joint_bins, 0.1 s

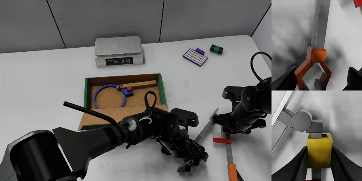R joints -5 94 -41 -1 36 7, 251 -323 40, 9 -2 -100, -18 -98 0, 27. L joints -56 131 -94 -30 44 -5, 181 -179 37, -16 -43 -89, -57 -70 44, 64. Camera 12 -8 677, 54 -6 -84, -10 -99 0

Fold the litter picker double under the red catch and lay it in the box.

132 128 128 125 128 147 41 124 128 128 133 123 113 163
